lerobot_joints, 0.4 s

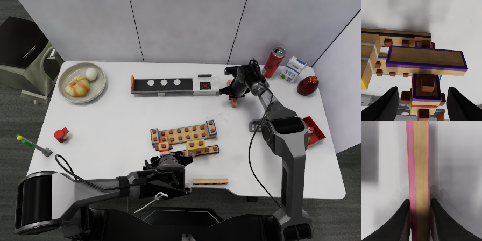R joints 12 141 -115 -1 60 4, 510 -197 22, 17 3 -99, 16 -99 0, 15. L joints -73 93 -63 33 69 77, 186 60 154, 46 15 -88, -28 96 2, 46. Camera 2 0 859, 42 3 -91, 4 -100 -1
{"right_j1.pos": 11.7, "right_j2.pos": 140.6, "right_j3.pos": -115.1, "right_j4.pos": -1.2, "right_j5.pos": 60.2, "right_j6.pos": 3.6, "right_grip.pos": 15, "left_j1.pos": -73.3, "left_j2.pos": 92.7, "left_j3.pos": -62.6, "left_j4.pos": 32.9, "left_j5.pos": 68.6, "left_j6.pos": 77.0, "left_grip.pos": 46}

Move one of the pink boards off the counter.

{"right_j1.pos": 11.5, "right_j2.pos": 139.0, "right_j3.pos": -116.3, "right_j4.pos": -1.0, "right_j5.pos": 63.2, "right_j6.pos": 2.6, "right_grip.pos": 0, "left_j1.pos": -71.2, "left_j2.pos": 93.1, "left_j3.pos": -67.1, "left_j4.pos": 32.3, "left_j5.pos": 68.9, "left_j6.pos": 73.8, "left_grip.pos": 46}
